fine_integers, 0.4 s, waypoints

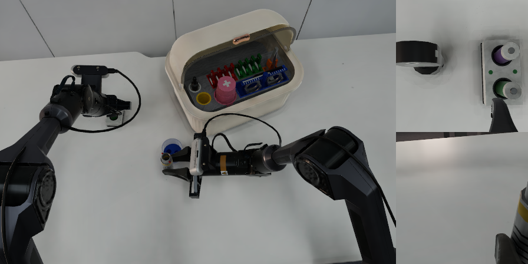R 317 83 81, 17 95 -26, 98 -18 -1, 29. L 490 237 107, 43 -6 -90, -14 -99 0, 33. Camera 9 43 896, 43 -5 -90, -11 -99 0
31710,8296,8134,-15530,-12920,-11765,2887,49016,23709,10664,30251,-2096,6897,3336

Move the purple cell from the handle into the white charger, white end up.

31723,8282,8132,-15623,-12872,-11764,1874,48597,23555,10264,30306,-2185,6880,3450
